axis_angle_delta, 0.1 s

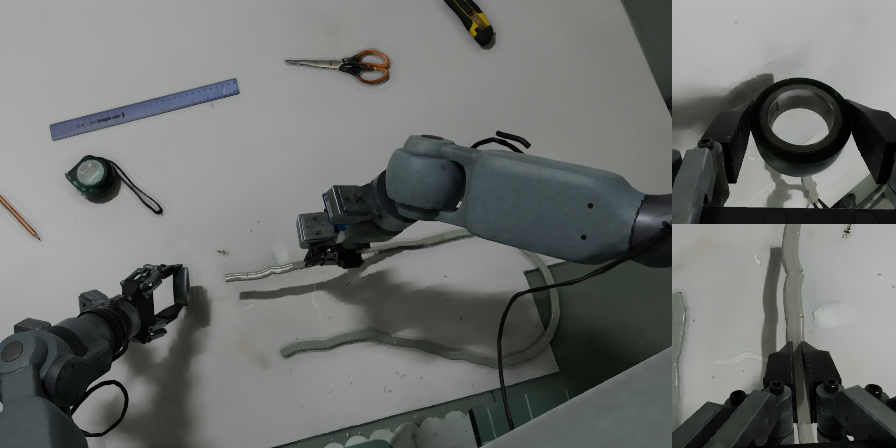R 410 -23 61, 11 49 -86, 97 -22 0, 6. L 465 165 44, 30 -58 -75, 75 -35 57, 58. Camera 121 72 1194, 27 -13 -95, -44 -90 0

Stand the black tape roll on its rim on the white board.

right position: -0.1 0.6 0.2; rotation: -0.05 -0.45 -0.89 0.2; gripper: 0.0
left position: -0.1 0.3 -0.6; rotation: -0.37 0.75 0.55 3.4; gripper: 4.6
